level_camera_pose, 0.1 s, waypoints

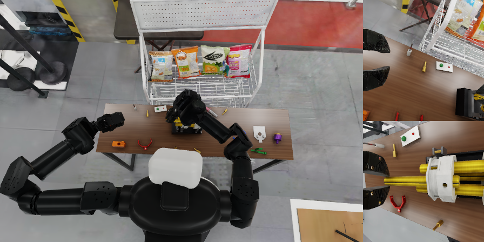R -88 1169 444, -52 84 -14, 5 -13 -99, 18. L -340 1139 439, 24 83 51, 32 42 -85, 25. Camera 1327, -1 94 35, 100 1 0
R478792361448584486505487401018 L415785360524583551532542415025

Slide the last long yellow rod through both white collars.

R480792361448584486505487401000 L415785360524583551533542415026
